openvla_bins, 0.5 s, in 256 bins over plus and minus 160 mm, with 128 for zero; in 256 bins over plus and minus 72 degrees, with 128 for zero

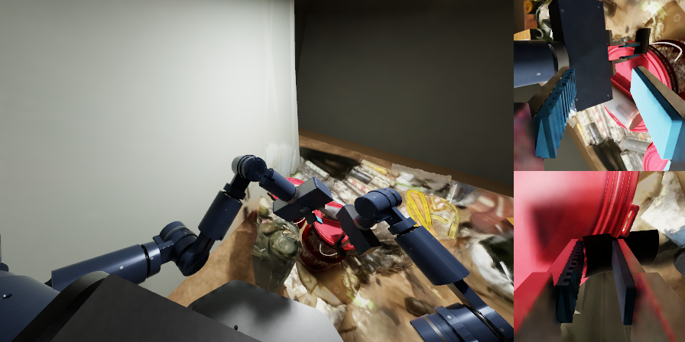R 352 300 688, -10 72 68, 18 69 -70, 18. L 221 154 538, 75 52 41, -66 54 52, 34. Base. Head 18 42. Camera 696, 1 -75 -66

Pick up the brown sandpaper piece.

128 126 128 128 128 128 14 128 128 128 128 128 128 95 128 128 128 128 128
